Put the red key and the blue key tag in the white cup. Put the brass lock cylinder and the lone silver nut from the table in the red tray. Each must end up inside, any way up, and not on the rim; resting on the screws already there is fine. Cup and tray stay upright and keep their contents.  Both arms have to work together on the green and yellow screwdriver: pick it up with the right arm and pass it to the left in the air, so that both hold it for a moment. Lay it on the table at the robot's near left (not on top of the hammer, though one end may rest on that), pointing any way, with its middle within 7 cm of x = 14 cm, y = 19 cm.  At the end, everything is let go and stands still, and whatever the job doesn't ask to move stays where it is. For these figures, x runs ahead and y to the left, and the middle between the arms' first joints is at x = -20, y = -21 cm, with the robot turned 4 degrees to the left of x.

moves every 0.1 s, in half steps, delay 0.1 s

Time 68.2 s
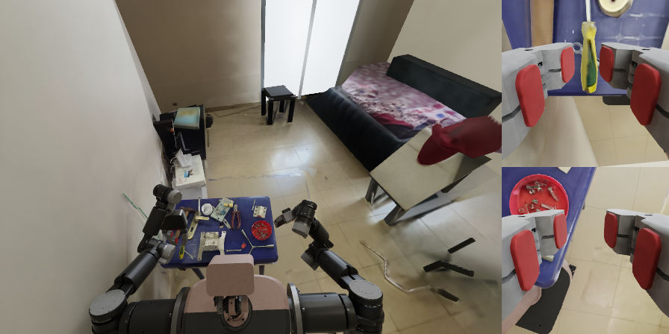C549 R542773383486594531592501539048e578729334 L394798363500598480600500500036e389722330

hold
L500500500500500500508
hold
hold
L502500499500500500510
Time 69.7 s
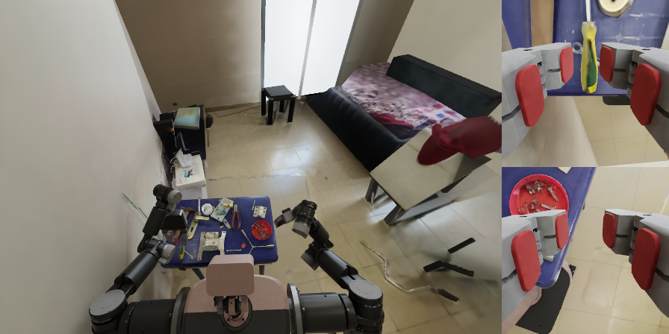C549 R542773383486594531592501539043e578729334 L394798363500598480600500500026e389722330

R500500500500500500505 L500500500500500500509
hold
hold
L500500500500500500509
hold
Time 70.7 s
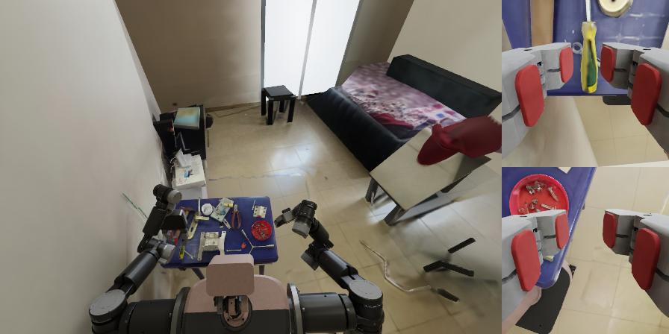C549 R542773383486594531592501539043e578729334 L394798363500598480600500500035e389722330

R500500500500500500506
L500500500500500500510
hold
R498500501500500500505
hold
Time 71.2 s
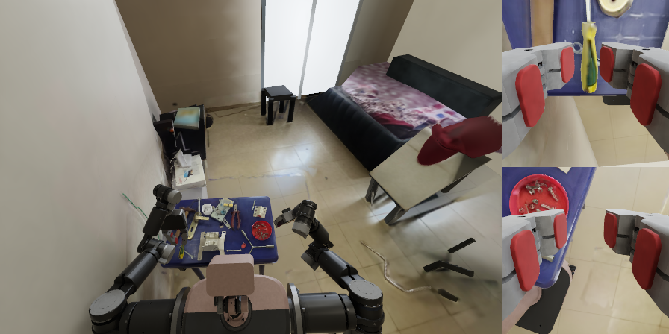C549 R542773383486594531592501539048e578729334 L394798363500598480600500500038e389722330

hold
L500502500500500500506
hold
hold
L500500500500500500508
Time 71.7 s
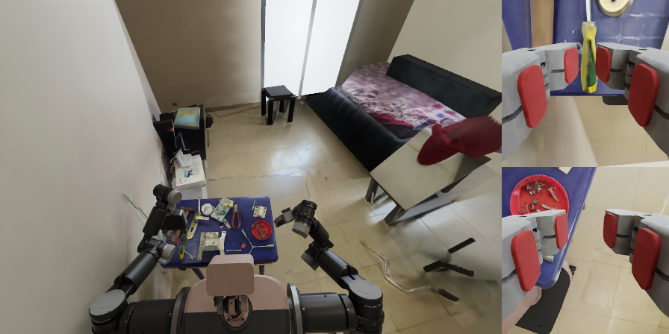C549 R541773383486594531592501539045e578729334 L394798363500598480600500500032e389722330

R500500500500500500505
hold
L500500500500500500510
hold
hold
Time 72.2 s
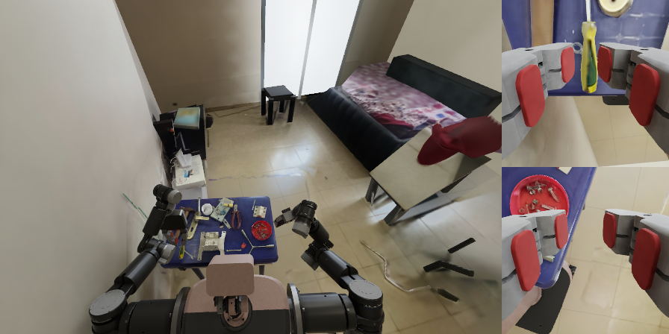C549 R541773383486594531592501539048e578729334 L394798363500598480600500500031e389722330

L500500500500500500507
hold
R500500500500500500505 L500500500500500500505
hold
hold
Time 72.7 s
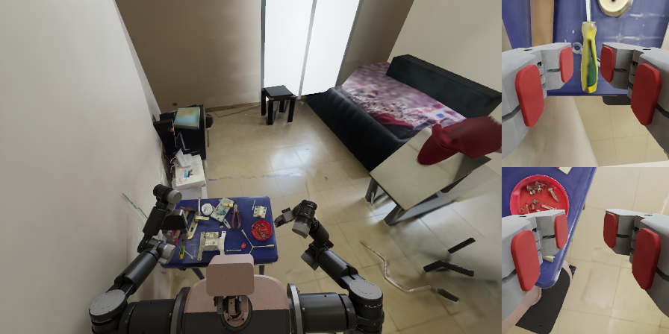C549 R541773383486594531592501539042e578729334 L394798363500598480600500500025e389722330

R500500500500500500506 L500500500500500500508
hold
hold
R502500499500500500505 L500500500500500500508
hold
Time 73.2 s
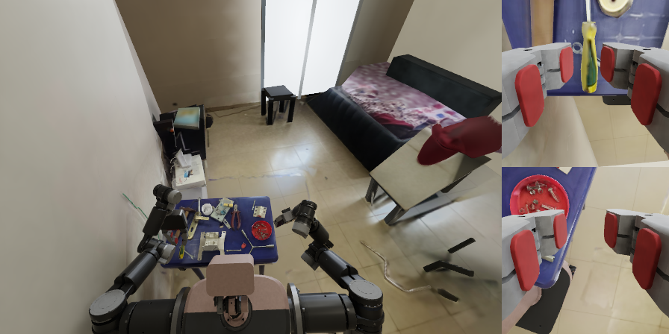C549 R541773383486594531592501539048e578729334 L394798363500598480600500500033e389722330

hold
hold
hold
L500500500500500500508
hold
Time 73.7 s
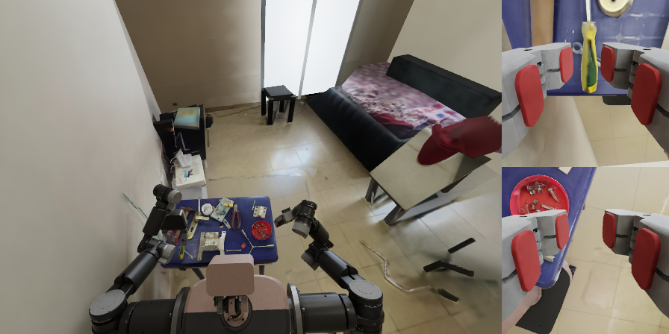C549 R541773383486594531592501539044e578729334 L394798363500598480600500500035e389722330

R500500500500500500505
L500500500500500500508
hold
R500500500500500500505
hold
